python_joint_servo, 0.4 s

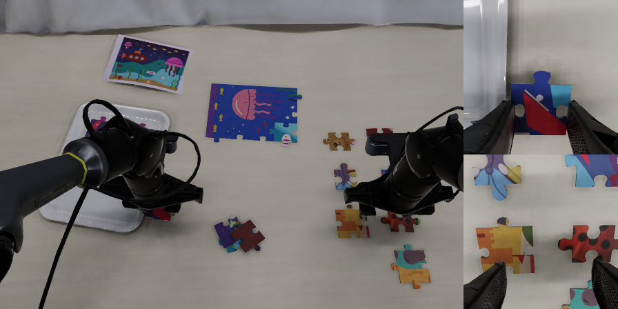R joints -10 97 -48 -1 45 11, 269 -259 58, 1 -1 -100, 2 -100 1, 63. L joints -33 107 -61 -4 48 -23, 277 129 46, 1 -1 -100, -11 -99 1, 43. Camera 4 -1 754, 47 0 -88, 1 -100 0
right.servo_j([-0.169, 1.690, -0.843, -0.019, 0.785, 0.185])
right.gripper.move(0.063)
left.servo_j([-0.575, 1.874, -1.057, -0.062, 0.830, -0.398])
left.gripper.move(0.043)

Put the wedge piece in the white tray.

left.servo_j([-0.141, 1.837, -0.937, -0.067, 0.745, 0.089])
left.gripper.move(0.037)
